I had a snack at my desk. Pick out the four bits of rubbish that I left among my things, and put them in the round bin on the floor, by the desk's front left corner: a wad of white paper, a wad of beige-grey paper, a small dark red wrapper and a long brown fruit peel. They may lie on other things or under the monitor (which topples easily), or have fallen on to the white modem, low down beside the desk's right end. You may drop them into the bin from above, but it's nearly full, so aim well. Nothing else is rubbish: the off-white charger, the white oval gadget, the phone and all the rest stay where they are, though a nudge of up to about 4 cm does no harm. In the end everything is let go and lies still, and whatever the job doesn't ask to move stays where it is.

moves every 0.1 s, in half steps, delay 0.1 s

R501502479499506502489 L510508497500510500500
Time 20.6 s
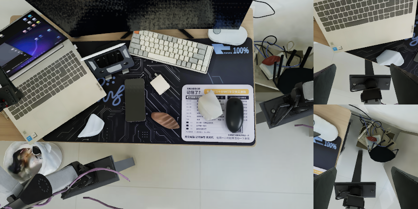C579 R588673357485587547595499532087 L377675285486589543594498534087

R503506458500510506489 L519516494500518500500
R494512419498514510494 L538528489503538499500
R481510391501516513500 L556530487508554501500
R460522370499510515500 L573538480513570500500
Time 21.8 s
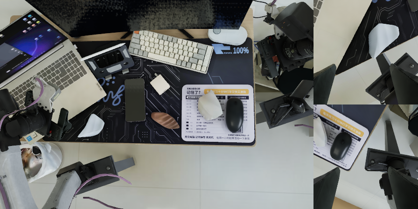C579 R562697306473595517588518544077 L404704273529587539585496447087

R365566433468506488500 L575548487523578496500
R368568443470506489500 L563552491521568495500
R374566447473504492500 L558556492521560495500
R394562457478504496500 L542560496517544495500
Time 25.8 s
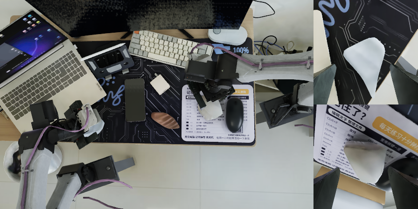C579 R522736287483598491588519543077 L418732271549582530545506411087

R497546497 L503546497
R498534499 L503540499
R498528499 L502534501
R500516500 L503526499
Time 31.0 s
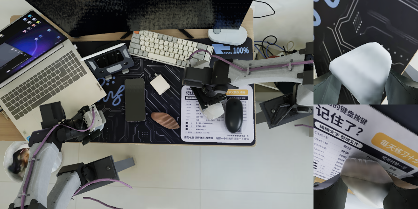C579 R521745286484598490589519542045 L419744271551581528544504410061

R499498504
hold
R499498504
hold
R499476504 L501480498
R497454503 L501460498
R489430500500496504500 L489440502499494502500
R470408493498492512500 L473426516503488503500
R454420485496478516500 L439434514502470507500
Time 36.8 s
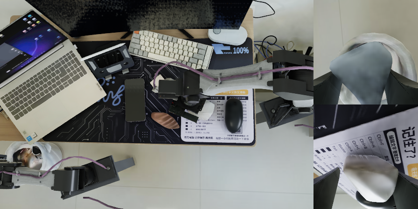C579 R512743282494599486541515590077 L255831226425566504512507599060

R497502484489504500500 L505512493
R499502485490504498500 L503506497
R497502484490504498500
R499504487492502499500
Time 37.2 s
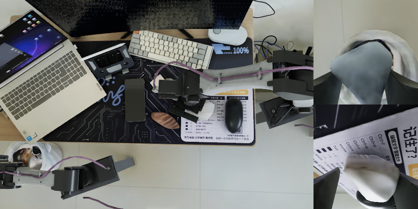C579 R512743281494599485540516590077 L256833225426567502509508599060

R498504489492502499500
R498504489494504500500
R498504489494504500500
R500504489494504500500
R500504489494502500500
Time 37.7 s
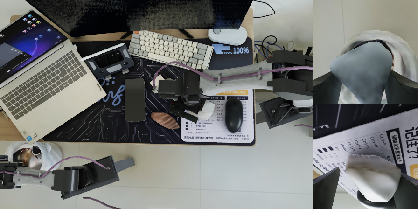C579 R512743281494599485540517590077 L256832224425566501508508599060

R500504489494502500500
R500502489494504500500
R500502489494504500500
R500502489494504500500 L499500502500502500527
R498502489494502500500 L499500502501502498527
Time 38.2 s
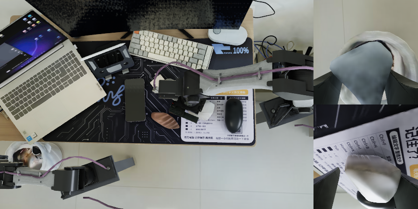C579 R512743281494599484540517590077 L256832224425566501508508599064

R498502489494502500500 L499500502501502498517
R497502490494504500500
R497502490494504500500
R498500489494504500500
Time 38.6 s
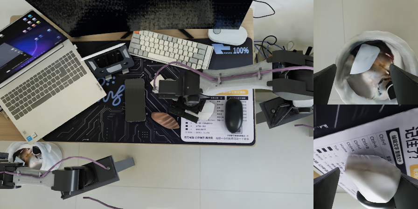C579 R512743281494599484540517590077 L256832224425566501508508599086

R498502489494502500500
R497502490494502500500
R497502490494504500500
R497502490494504500500 L503504499
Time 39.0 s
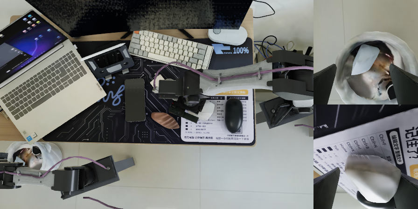C579 R512743281494599484540517590077 L255832224425566501508508599086

R498502489494504500500 L503502499
R498502489494502500500 L503504499
R497502490494502500500 L503502499
R497502490494504500500 L503502499
R498502489494504500500 L503502499
R498502489494504500500 L503502499
R497500490494502500500 L503504499
R497502490494502500500
R497502490494504500500 L503502499
R497500490494504500500
R498500489494504500500
R497502490494504500500
R497502490494502500500
R497502490494502500500
R497500490494504500500 L503504499
R497500490494504500500 L502502501
R498500489494504500500 L502502501
R498502489494504500500 L503502499
R497502490494502500500 L503502499
R497502490494502500500
R497500490494502500500
R505482508494504500500 L509490503500506494500
R512462526494504500500 L516476508499512487500
R516432538493502502500 L529434515499524474500
R508404548495502509500 L514370520499532474500
R502390548496498518500 L497304520501540481500
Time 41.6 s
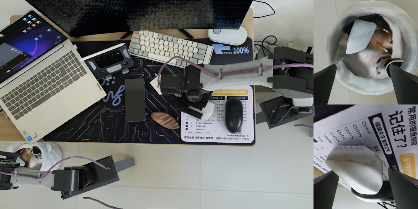C579 R518741285502599483543514589077 L269837225441581505516505599086

R504392548498494523500 L497276520502544488500
R539420551501492522500 L520286520504544489500
R565442554503490520500 L548310520504544484500
R597468550505488517500 L569330521504542484500
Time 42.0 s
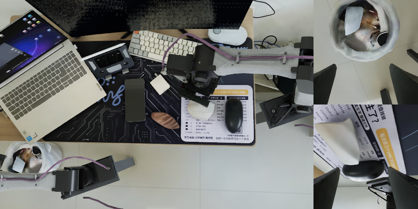C579 R523728293497599484542516589077 L275808228458589517536499593086

R608488548506486513500 L575336521505542487500
R611504545508486514495 L575336523505540491500
R609510546510486519495 L573332527505540493500
R608516544512486519492 L578338531506540496500
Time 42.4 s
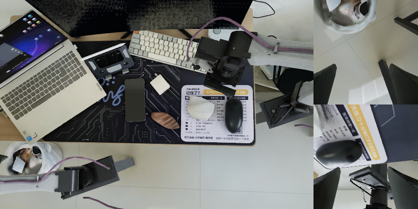C579 R542727301492599486538516591074 L293785230478594526552489585086

R606522541514486520492 L584344537506540496500
R602536542517486519492 L592354545508542496500
R599548543517488517492 L600360554508544496500
R590560544516488514492 L605368562510546497500
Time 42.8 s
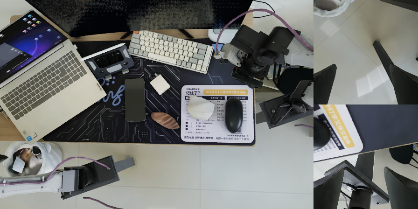C579 R561733308483598493536512593063 L309762233492595531565481574086

R583568546516488514495 L611376564511546498500
R575574547512486513500 L615386570511548498500
R567574544510486512500 L620394574512548496500
R559572543508486514500 L624406580515550495500
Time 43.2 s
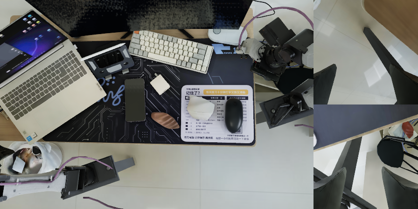C579 R576745317479598503538506592057 L330743242508594534578473556086

R555572542503486514500 L630416582515550493500
R550570548502490518500 L636426582516552491500
R546568555502494522500 L640434583517554489500
R539564561503496527500 L645440581517556487500
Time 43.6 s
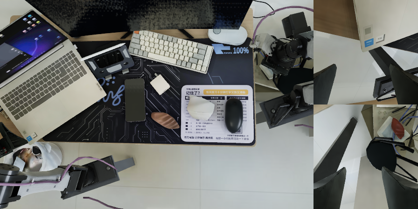C579 R588758326475596507540504591057 L352730254526590534587463532086

R532560563505498527500 L648446578516556485500
R527558578511500528500 L654452574515556482500
R525554601518504528500 L658456569516558480500
R520560603520504527500 L665458563515560478500
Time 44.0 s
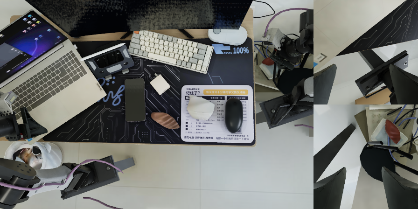C579 R596771335466594508544508589057 L376723267545585526588453500086

R515564597521504525500 L667460555513562477500
R505562585520500520500 L669462549513562477500
R497558578520500516500 L671462546513562477500
R490550567519498513500 L671462546513560475500
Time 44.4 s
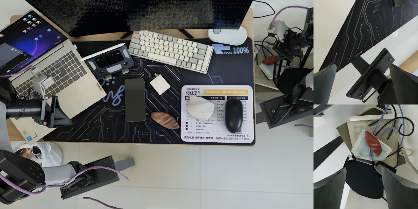C579 R601784348460590517546503589057 L403719276561579508575444465086

R488544557515498512500 L670462548513558475500
R485532546511498510500 L670468548513556475500
R486524539512498509500 L670474548515556476500
R485510531509498510500 L670476548520552475500
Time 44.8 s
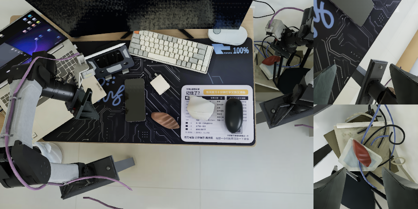C579 R601792355459588523546498589057 L430715282568572487550441437086

R484502522505498508500 L671478544520550473500
R486496520505498508500 L675478534520548473500
R488496521505498508500 L676482531523546472500
R488496521505500508500 L677486518524544470500
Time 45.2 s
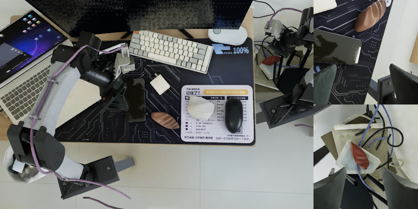C579 R601793356459588523545497589057 L458715290569567473521446419086

R489496519505500508500 L676488509522542470500
R487496519505500508500 L673490498520542469500
R487496517505500508500 L672494491518542468500
R487496517503500510500 L658500481518538468500
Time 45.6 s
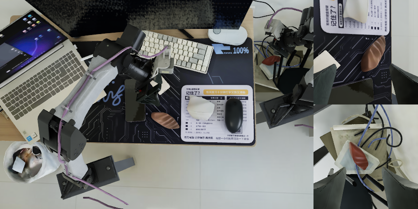C579 R601793357459588524545497589057 L486716293570562465492457410086

R488496515503500510500 L647502477518534468500
R487496517503500510500 L623506473514530473500
R487496512503500510500 L608510472513526475500
R486496514503500510500 L574524474509518482500
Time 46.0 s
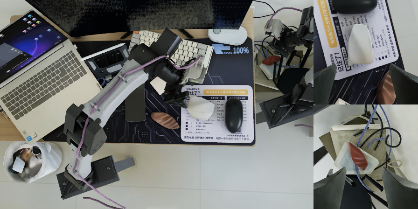C579 R601793357459588524545496589057 L509720291571556458471470409086

R487496512503500510500 L544534473505512487500
R487496512503500510500 L518536475498508493500
R487496512503500510500 L502540471494506498500
R489496513503500510500 L502522477494504498500
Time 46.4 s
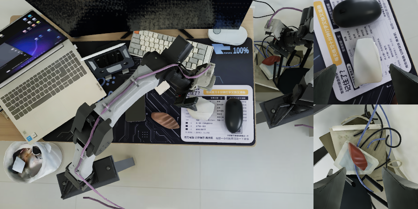C579 R601793357459588524545496589057 L516726289572554457464476410086

R487496512503500510500 L503510480494504498500
R491498512502500507500 L506498483497504497500
R492498510 L508496484497504497500
R492498510 L506496483497504497500
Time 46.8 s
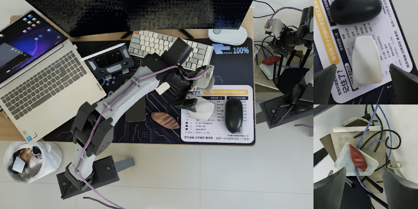C579 R600793357457587525545497589057 L515729289572554457464476410086

R492498510 L506496483497504497500
R492498510 L506496483497504497500
R492498510 L506496483497504497500
R493498508 L506496483497504497500
R493498508 L507496486
R493498506 L506494489
R493498506 L504494495
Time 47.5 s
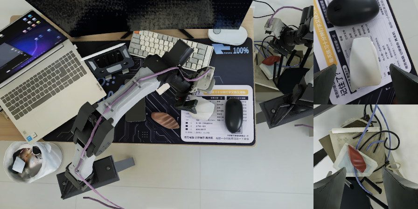C579 R600793358457587525545496589057 L516729287572553455463475411086

R493498506 L501496498
R496500505 L501496498
R495500502 L501496498
R495500502 L501496498
